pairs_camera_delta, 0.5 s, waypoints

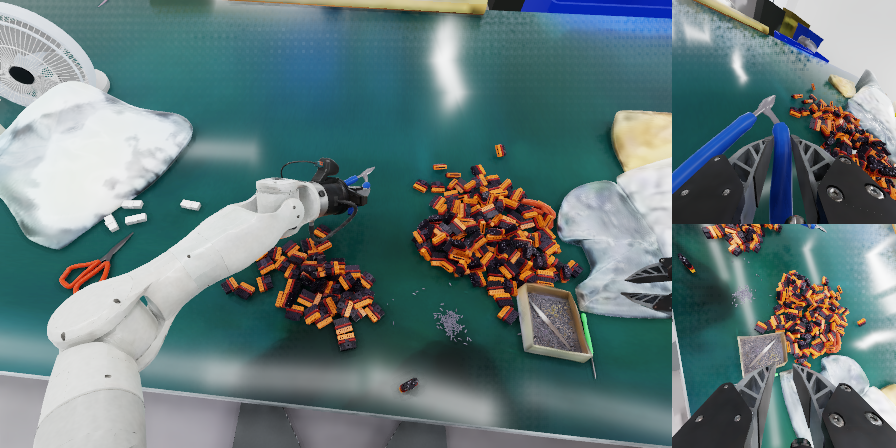R 468 101 538, -22 16 96, 33 -91 23, 20. L 62 -75 812, 68 -19 71, 73 18 -65, 19. Camera 724, 0 -57 -82

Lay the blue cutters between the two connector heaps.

R: position x=+0 y=+1 z=+0 grip=+1 | L: position x=+92 y=+37 z=+32 rotation rx=-1.3 ry=-14.1 rz=+0.2 grip=-19
